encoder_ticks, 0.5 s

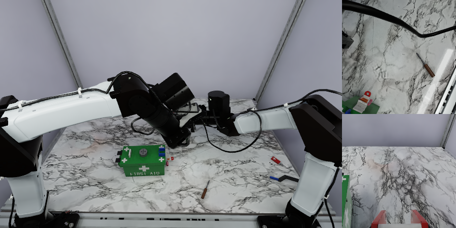R joints 38 105 60 30 -41 -15, 332 -12 196, 19 96 -19, 98 -18 10, 37. L joints -69 109 114 -63 -3 -7, 171 -43 246, 24 -48 -85, -88 -47 2, 32. Camera -175 -1 643, 76 0 -65, 1 -100 1
2476,3244,2726,2391,1586,1873,37,1258,3290,3342,1333,2017,1965,32

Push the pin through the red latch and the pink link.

2476,3244,2726,2391,1586,1873,0,1141,3415,3382,1325,1873,1662,31
